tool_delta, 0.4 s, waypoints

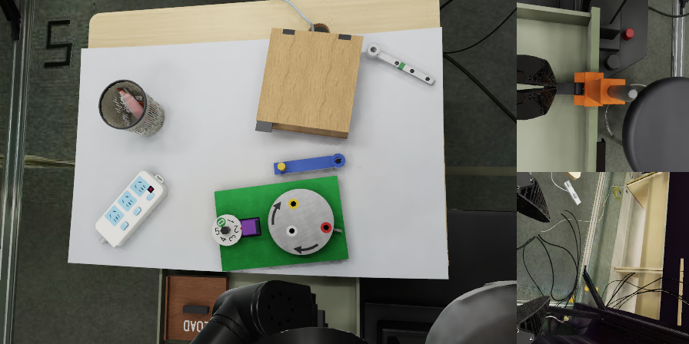R 560 670 323, -20 57 80, 97 0 24, 92. L -52 912 -244, 0 94 -34, -100 0 2, 0. Camera 865, -17 98 10, 99 17 0

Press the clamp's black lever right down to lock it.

L498501510500500500500
